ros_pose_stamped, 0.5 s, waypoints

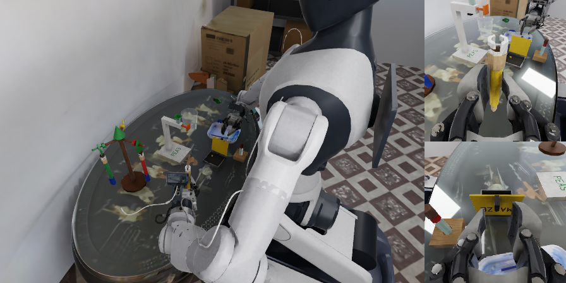R 342 -178 101, 6 97 -22, 100 -6 2, 30. L 313 204 200, 42 -91 -4, -91 -42 4, 15. Camera -47 700 958, 34 -64 -69, -89 -47 0
right_pose: {position: {x: 0.3424, y: -0.1777, z: 0.1011}, orientation: {x: -0.563, y: -0.540, z: -0.461, w: 0.425}}
right_gripper: {position: 0.0295}
left_pose: {position: {x: 0.3126, y: 0.2039, z: 0.2003}, orientation: {x: 0.615, y: -0.377, z: 0.578, w: 0.383}}
left_gripper: {position: 0.0154}

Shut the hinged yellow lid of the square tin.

right_pose: {position: {x: 0.3427, y: -0.1801, z: 0.0846}, orientation: {x: -0.562, y: -0.523, z: -0.471, w: 0.436}}
right_gripper: {position: 0.0302}
left_pose: {position: {x: 0.3126, y: 0.2040, z: 0.2004}, orientation: {x: 0.613, y: -0.377, z: 0.578, w: 0.385}}
left_gripper: {position: 0.0000}
